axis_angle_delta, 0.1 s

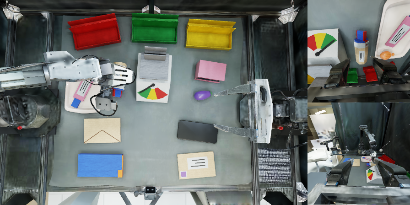R 1 -167 300, -1 100 3, 100 1 0, 66. L 139 126 77, 15 -3 -99, 9 100 -2, 66. Camera -10 -1 705, 7 -2 -100, 0 -100 2

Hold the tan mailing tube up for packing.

right position: 0.0 0.0 0.0
left position: 0.2 0.4 -2.3; rotation: 0.99 -0.05 0.12 1.3
